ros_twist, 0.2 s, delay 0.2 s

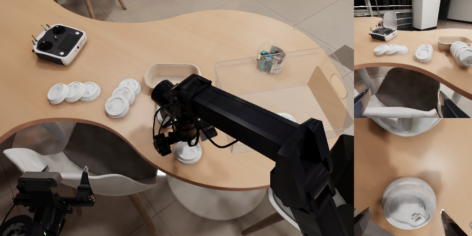R 356 9 43, 8 1 -100, 38 -93 3, 87. L 246 294 124, 98 -1 -17, -2 -100 -5, 88. Camera 2 2 699, 56 4 -83, 1 -100 -5

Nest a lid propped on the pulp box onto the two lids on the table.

right_twist: {linear: {x: 0.049, y: 0.044, z: 0.013}, angular: {x: 0.07, y: -0.64, z: -0.21}}
right_gripper: {position: 0.088}
left_twist: {linear: {x: 0.000, y: 0.000, z: 0.000}, angular: {x: 0.00, y: 0.00, z: 0.00}}
left_gripper: {position: 0.088}
